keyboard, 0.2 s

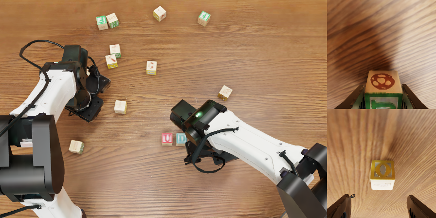R 183 825 194, 46 88 12, -27 1 96, 54. L -207 865 296, 1 100 1, 87 0 -49, 29. Camera 892, 1 94 33, 100 -1 0

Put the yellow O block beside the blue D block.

R> d2 f6 l1 x1 L> x29
